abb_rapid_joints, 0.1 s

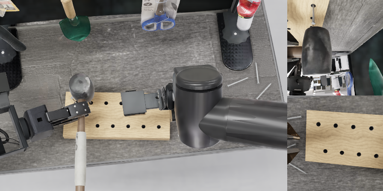R joints -61 -24 95 -89 -16 63 32, 449 -102 66, 17 2 -99, 99 -2 17, 18. L joints -24 27 -23 -58 73 60 -34, 451 113 107, 28 -91 -29, -3 -31 95, 21. Camera 162 7 1112, 29 -3 -96, -11 -99 0
T_ROB_R: MoveAbsJ [-60.6,-24.5,95.2,-89.3,-16.3,62.9,31.9], vmax, fine, tool0;
T_ROB_R: g_MoveTo 18.5;
T_ROB_L: MoveAbsJ [-24.3,26.6,-22.8,-57.5,72.9,60.0,-34.3], vmax, fine, tool0;
T_ROB_L: g_MoveTo 21.4;

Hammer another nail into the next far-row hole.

T_ROB_R: MoveAbsJ [-68.2,-17.0,109.6,-81.2,-11.0,62.6,42.2], vmax, fine, tool0;
T_ROB_R: g_MoveTo 19.2;
T_ROB_L: MoveAbsJ [-23.3,26.8,-23.9,-56.9,71.6,59.4,-33.7], vmax, fine, tool0;
T_ROB_L: g_MoveTo 0.0;
